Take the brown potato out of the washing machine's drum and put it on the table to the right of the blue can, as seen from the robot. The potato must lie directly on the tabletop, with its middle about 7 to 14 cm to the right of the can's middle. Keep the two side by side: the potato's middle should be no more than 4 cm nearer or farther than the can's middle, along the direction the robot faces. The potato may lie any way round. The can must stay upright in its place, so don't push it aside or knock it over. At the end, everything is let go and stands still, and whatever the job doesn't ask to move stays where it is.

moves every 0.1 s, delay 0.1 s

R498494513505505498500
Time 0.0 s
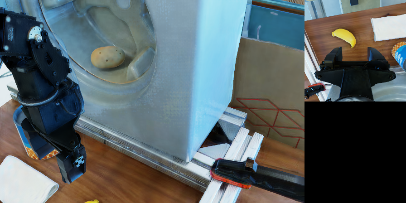C540 R468574312499600498426501567049

R496489523508510495500
R495482541514514492500
R493478552518517490500
R492478558519518489500
R492480557518518489500
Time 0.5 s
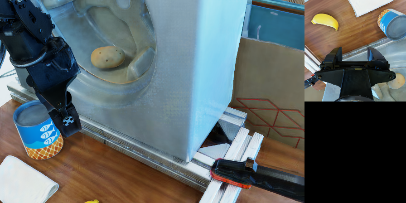C540 R467567329513597518448491585049

R494483558518517490500
R495486559518517490500
R499493552511510493500
R501498544503501497500
R507503530
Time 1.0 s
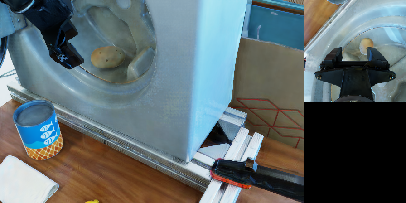C540 R467559356535586537471473592049

R510506519
R509505508
R505501503
hold
R502500500
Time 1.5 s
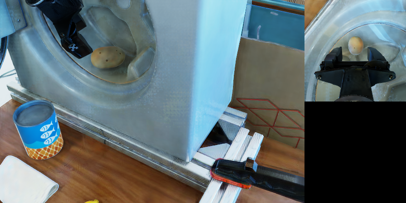C540 R469560363535586537471473592049

R502500500
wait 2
R507508505
R512516510
R515522511
R516523510
R514519509
R512517508
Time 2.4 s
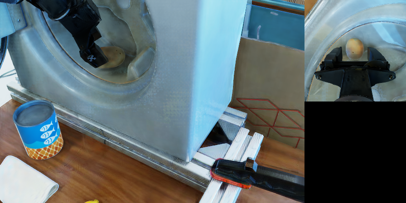C540 R474569368535586537471473592049

R509513506
R507510505
R504507503
R503505502
R502501501500501499494
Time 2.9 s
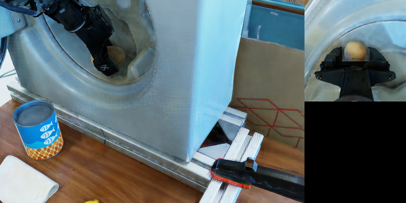C540 R478574370535586536471473592049

R502500501500501499494
R501500500500500500488
R500500500500500500488
R500499500501501500488
R501500499500501500488
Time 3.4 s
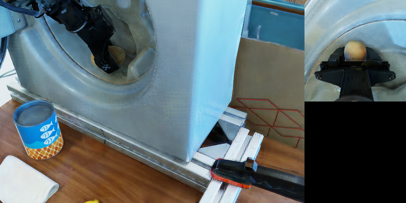C540 R478574371536586537470473592038

R501501499500500499488
R501500500500500500494
R499500499500500500494
R498492497500500500494
R498484494500500500504
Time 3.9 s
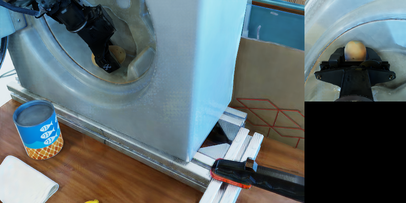C540 R479574371536586537470474592036

R493476486
R489470478
R486478474
R485488473
R488496483
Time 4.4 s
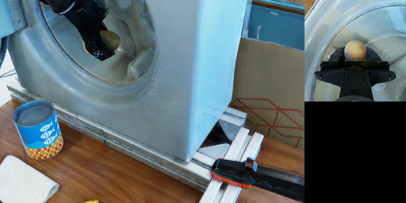C540 R477563363537585538471472591036

R493499494
R497501498
R496501498
R496502498
R497501498
R497500499
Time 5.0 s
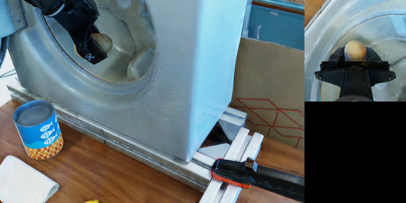C540 R475563360537585538470473591036

hold
hold
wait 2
R498501487497500501500
R496503474494500502500
R495509460491498504500
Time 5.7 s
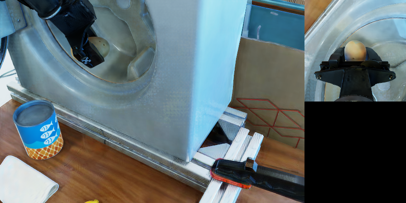C540 R474563357536586535471475592036

R496517451489498505500
R500531454488498505500
R504541461488498505500
R506550471487500505500
R507555479487500505500
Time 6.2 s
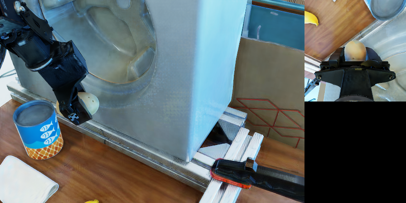C540 R471577336527594519469490595037

R504550487491499503500
R503541492495500502500
R503529496
R504523496
R503514499
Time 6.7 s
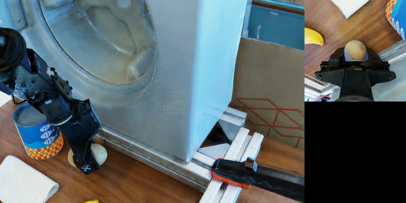C540 R472597332522597509468498595037

R503510498
R503505499
R503503499
R502502500
R502502500
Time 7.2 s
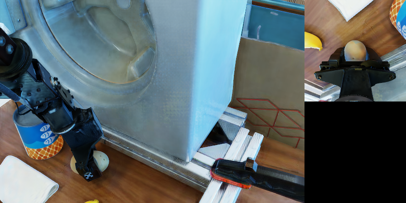C540 R472600332522597509468499595037

R502501499
R502501500
R502501500
hold
hold
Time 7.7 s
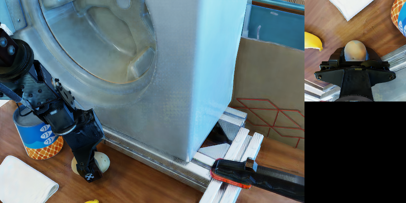C540 R472600331522597509469499595037

hold
hold
R500500500500500500514
R500500500500500500513
R500500500501500500509
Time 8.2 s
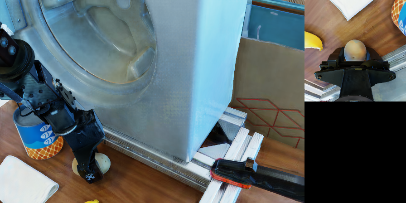C540 R472600331522597509469499595044

hold
hold
hold
hold
R498490498
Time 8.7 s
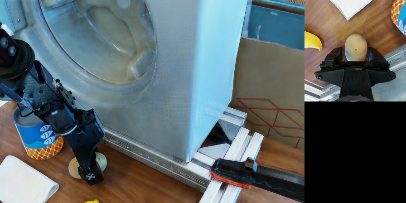C540 R473600331522597509468498595048

R495480498
R491464499
R488455499
R488458501
R489464503502498500500
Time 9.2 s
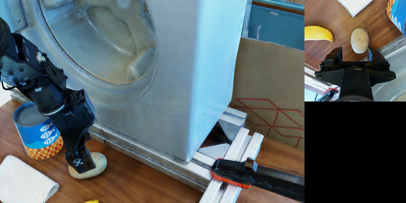C540 R471588328523597506472500596048

R492479504
R495490507503498500500
R496496505
R496497504
R496497504
R497497504
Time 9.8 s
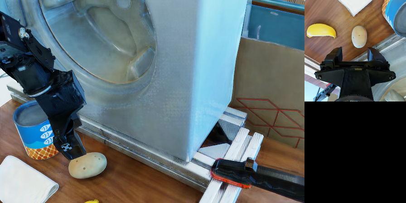C540 R469581328523597507472500596048

R498498503
R498499502
R499499501
hold
hold
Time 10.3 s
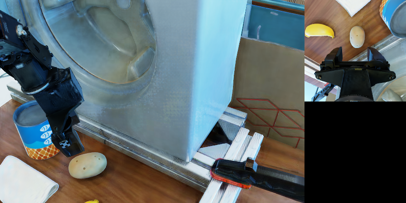C540 R468581329523597508471499596048

hold
hold
hold
hold
hold
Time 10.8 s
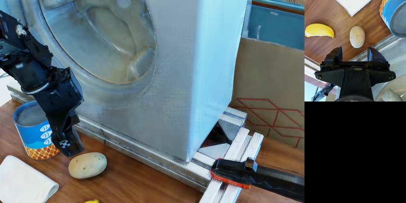C540 R468581329523597508470499596048

hold
hold
hold
hold
hold
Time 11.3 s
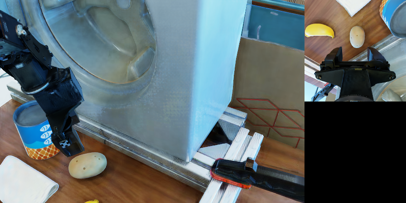C540 R468581329523597508470499596048

done
